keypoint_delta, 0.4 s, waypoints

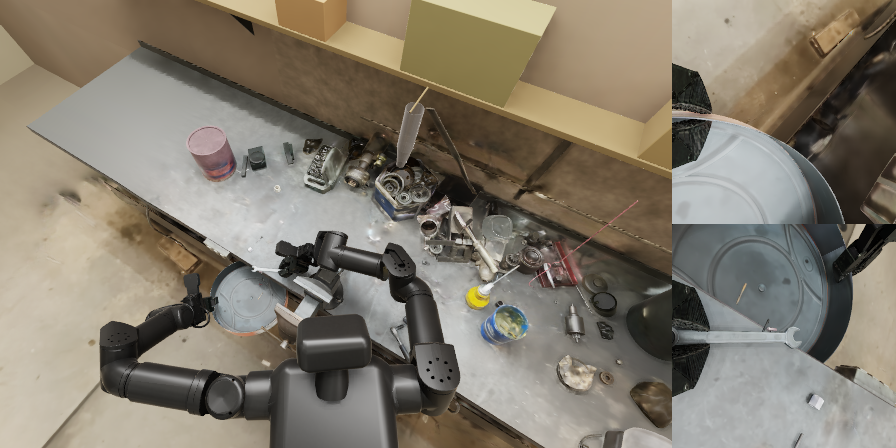R -236 1289 513, -63 77 6, 8 -1 100, 12. L -530 1383 418, -10 90 43, 98 0 22, 4. Camera 1302, -1 87 49, 100 1 0

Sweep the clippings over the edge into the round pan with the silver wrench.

R500502497503500506499500482 L500500500496500499505500501
